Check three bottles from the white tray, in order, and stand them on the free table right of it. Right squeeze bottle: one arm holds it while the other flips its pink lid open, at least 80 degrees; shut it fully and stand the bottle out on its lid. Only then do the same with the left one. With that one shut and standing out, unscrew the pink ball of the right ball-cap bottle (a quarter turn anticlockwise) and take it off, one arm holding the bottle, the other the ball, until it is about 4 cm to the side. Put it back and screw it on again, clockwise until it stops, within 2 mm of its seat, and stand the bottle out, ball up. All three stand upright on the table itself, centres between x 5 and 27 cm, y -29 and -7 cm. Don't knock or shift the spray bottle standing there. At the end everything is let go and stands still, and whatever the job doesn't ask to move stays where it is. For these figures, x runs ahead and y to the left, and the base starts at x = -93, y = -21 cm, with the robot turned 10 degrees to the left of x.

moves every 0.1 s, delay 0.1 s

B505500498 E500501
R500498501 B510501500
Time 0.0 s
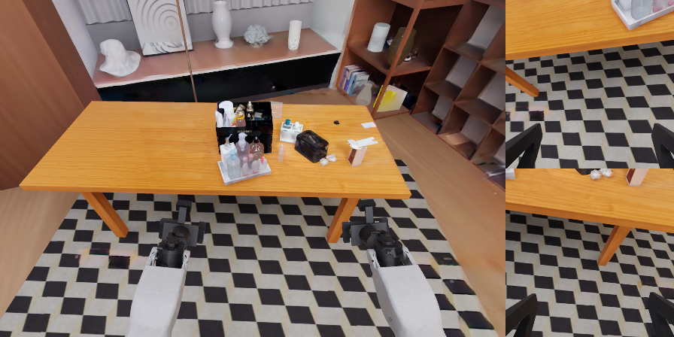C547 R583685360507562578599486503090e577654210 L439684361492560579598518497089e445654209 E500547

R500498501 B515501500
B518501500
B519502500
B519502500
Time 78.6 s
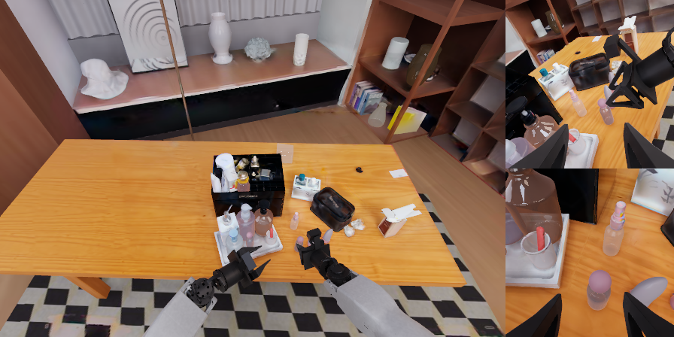C547 R546718358470553579594501535050e607645227 L508684334579520558552529419045e420645207 E500547

R511479477
R506484485
R503493492
R503498497
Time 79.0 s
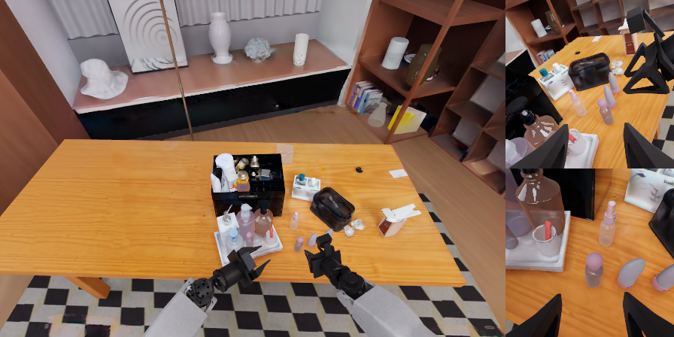C547 R550710350470553579593501536050e616643218 L508684334579520558552529419045e420645207 E500547

R502501498
R502502499
R502502499
R502501499
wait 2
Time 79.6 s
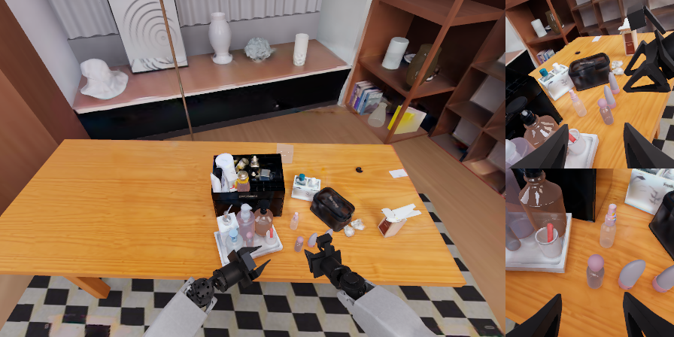C547 R550710350469553579593501536050e616642218 L508684334579520558552529419045e420645207 E500547

hold
hold
hold
hold
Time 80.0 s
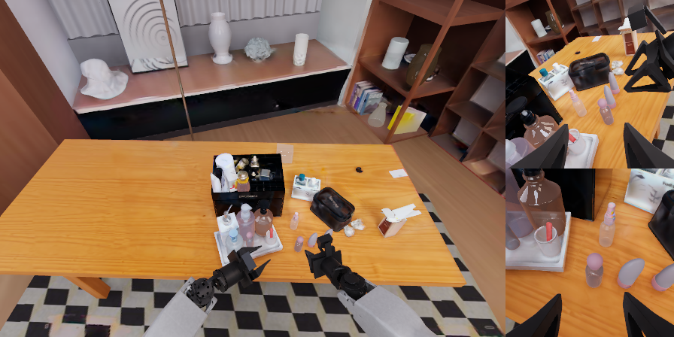C547 R550710350470553579594501535050e616642218 L508684334579520558552529419045e420645207 E500547

hold
hold
hold
hold
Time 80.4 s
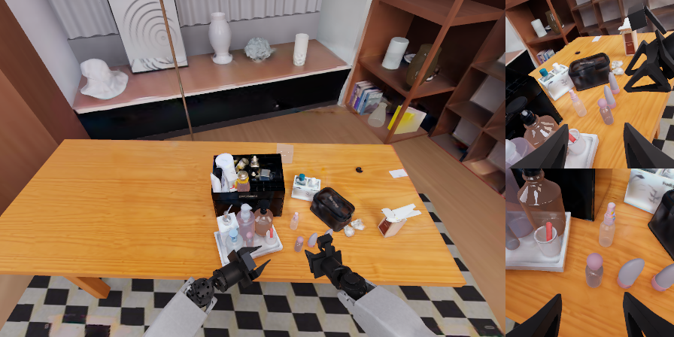C547 R550710350470553579594501535050e616642218 L508684334579520558552529419045e420645207 E500547

hold
hold
hold
hold
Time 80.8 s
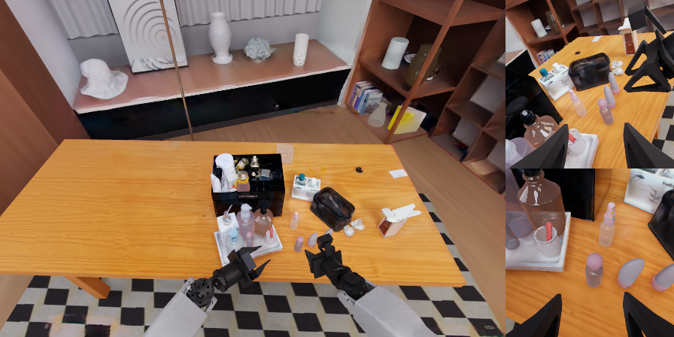C547 R550710350470553579594501535050e616642218 L508684334579520558552529419045e420645207 E500547

done
